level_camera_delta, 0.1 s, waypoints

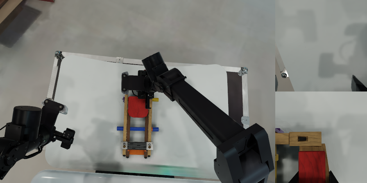R 6 703 180, -41 90 15, 1 -15 99, 32. L -267 638 18, 8 97 24, 95 0 -32, 87. Camera 759, 0 98 22, 100 0 0

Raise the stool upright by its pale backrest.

R500460500518500501468 L500500499500499500501
